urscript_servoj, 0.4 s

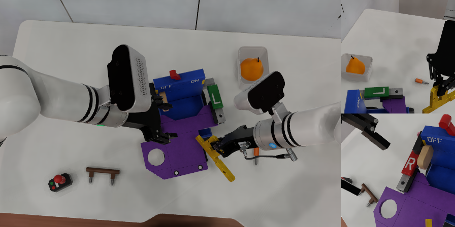R joints 44 72 -118 -101 -88 -69 190, 312 -82 215, 6 52 -85, 64 -68 -36, 8. L joints -49 -90 90 98 99 93 -156, 340 29 292, 11 -60 -79, -98 -18 0, 57. Camera 160 18 920, 30 1 -95, 2 -100 0
servoj([0.7598, 1.2588, -2.0566, -1.7558, -1.5345, -1.2053, 3.3142]) # right
rq_move(222) # right
servoj([-0.8579, -1.5744, 1.5727, 1.7160, 1.7359, 1.6241, -2.7229]) # left
rq_move(15) # left

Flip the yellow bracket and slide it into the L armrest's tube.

servoj([0.8477, 1.3595, -1.9769, -1.7541, -1.6186, -1.1593, 3.9665]) # right
rq_move(255) # right
servoj([-0.8589, -1.5748, 1.5727, 1.7142, 1.7359, 1.6248, -2.7229]) # left
rq_move(10) # left
